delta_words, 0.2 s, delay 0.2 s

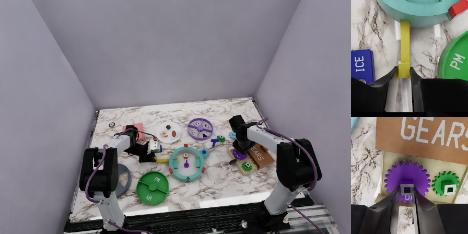R 338 827 459, 40 89 22, 52 -3 -86, 19. L -129 834 423, 77 64 3, 4 0 -100, 15. Camera 882, -2 76 65, 100 2 0

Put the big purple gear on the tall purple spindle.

R left 74 up 68 near 12 tipaway 1 ccw 16 close 12 L right 0 tipaway 0 close 14
